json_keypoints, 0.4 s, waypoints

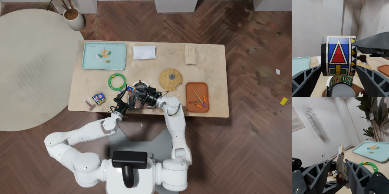R 453 28 233, 38 92 -8, 82 -37 -44, 27. L 455 62 192, 90 -42 -10, -41 -91 9, 64. Camera 112 -71 1398, 26 2 -97, 5 -100 -1
{"right": {"points": [408.2, -83.1, 242.8, 434.2, 36.3, 243.7, 472.2, 19.1, 223.1]}, "left": {"points": [346.2, 111.7, 203.5, 437.5, 23.6, 195.4, 471.8, 99.7, 188.0]}}

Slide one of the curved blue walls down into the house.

{"right": {"points": [409.3, -81.0, 242.9, 446.2, 33.5, 238.4, 462.5, 26.1, 229.5]}, "left": {"points": [346.4, 111.8, 203.7, 446.2, 42.6, 193.8, 463.5, 80.9, 190.1]}}
